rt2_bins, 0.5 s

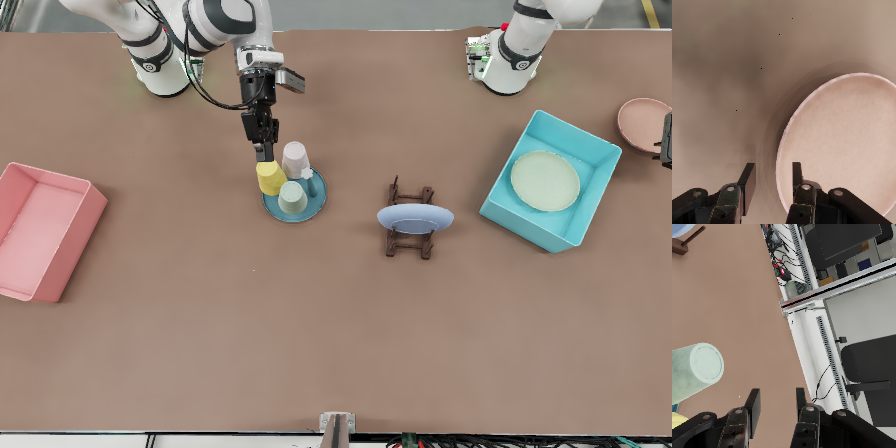R 421 -153 252, 90 8 -43, 44 -26 86, 32. L 289 902 47, -34 5 -94, -93 11 34, 31. Camera 866 22 1032, -34 -2 -94, -1 100 -2

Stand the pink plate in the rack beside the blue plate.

0 128 128 128 128 128 128 161 123 129 118 128 128 128 163
